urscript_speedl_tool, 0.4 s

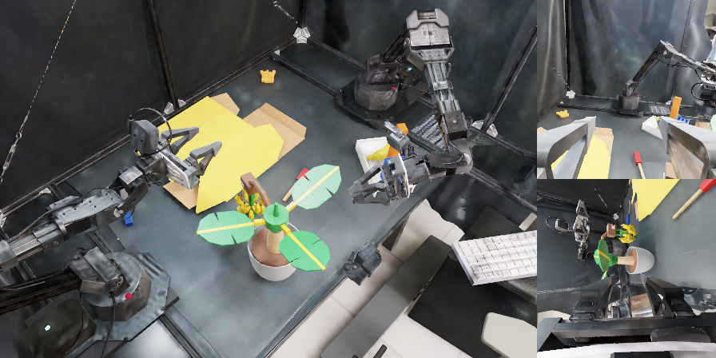R 182 715 536, -94 34 -8, 32 92 23, 48. L -131 613 606, 68 -1 73, 73 -10 -68, 63. Camera 918, 0 78 63, 100 0 0

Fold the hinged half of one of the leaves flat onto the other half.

speedl(in_tool([0.000, -0.003, 0.001, 0.00, 0.00, 0.00]), a=5) # right
rq_move(60) # right
speedl(in_tool([0.000, 0.000, 0.000, 0.00, 0.00, 0.00]), a=5) # left
rq_move(0) # left
